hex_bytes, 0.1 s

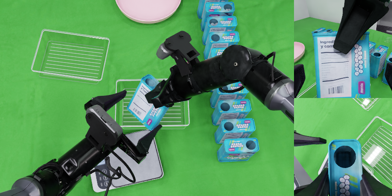R 18 727 315, -67 74 7, 59 48 65, 34. L -17 733 278, 69 18 70, 70 6 -71, 98. Camera 948, 0 92 39, 100 0 0

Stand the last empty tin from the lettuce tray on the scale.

7357998827647856C3BA477872C70C8D070381A00B
